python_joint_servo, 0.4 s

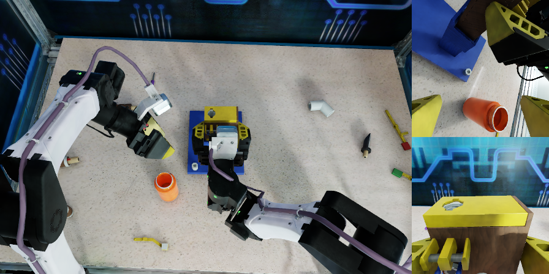R joints 57 116 52 63 55 -1, 375 7 162, 100 2 -2, 2 -100 2, 76. L joints -6 111 88 -70 50 45, 338 138 145, -13 -75 -64, -72 -38 58, 84. Camera 34 34 826, 43 1 -90, 4 -100 1
right.servo_j([0.988, 2.016, 0.911, 1.098, 0.967, -0.011])
right.gripper.move(0.076)
left.servo_j([-0.108, 1.934, 1.538, -1.223, 0.881, 0.783])
left.gripper.move(0.084)

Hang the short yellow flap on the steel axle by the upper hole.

right.servo_j([0.987, 2.076, 0.897, 1.153, 0.967, -0.001])
right.gripper.move(0.035)
